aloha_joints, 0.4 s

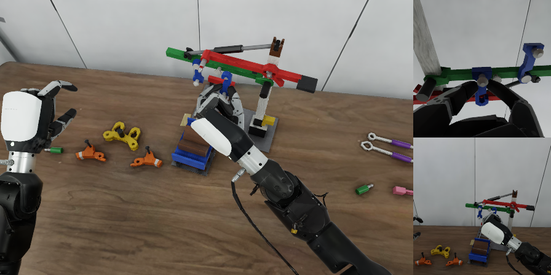R joints -40 -22 47 14 -146 19 -6, 580 -34 213, 95 -17 26, 17 99 1, 10, tips -7 141 175, -4 171 170, -12 129 110, -34 125 105, -51 127 109. L joints -12 27 2 -6 53 4 2, 531 296 174, 68 -45 -58, 61 -9 78, 39, tips 55 126 171, 50 186 164, 41 132 105, 62 128 97, 78 128 96. Camera 170 -50 759, 46 6 -88, 12 -99 -1
[-0.211, 0.467, 0.031, -0.110, 0.922, 0.072, 0.042, 0.39, 0.055, 0.126, 0.171, 0.050, 0.186, 0.164, 0.041, 0.132, 0.105, 0.062, 0.128, 0.097, 0.078, 0.128, 0.096, -0.692, -0.382, 0.829, 0.252, -2.544, 0.339, -0.112, 0.10, -0.007, 0.141, 0.175, -0.004, 0.171, 0.170, -0.012, 0.129, 0.110, -0.034, 0.125, 0.105, -0.051, 0.127, 0.109]

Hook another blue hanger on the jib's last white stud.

[-0.211, 0.467, 0.031, -0.110, 0.922, 0.072, 0.042, 0.44, 0.055, 0.126, 0.170, 0.050, 0.186, 0.164, 0.041, 0.132, 0.105, 0.062, 0.128, 0.097, 0.078, 0.128, 0.096, -0.713, -0.361, 0.818, 0.322, -2.535, 0.347, -0.148, 0.00, -0.007, 0.140, 0.175, -0.004, 0.171, 0.170, -0.012, 0.129, 0.110, -0.034, 0.125, 0.105, -0.051, 0.127, 0.109]
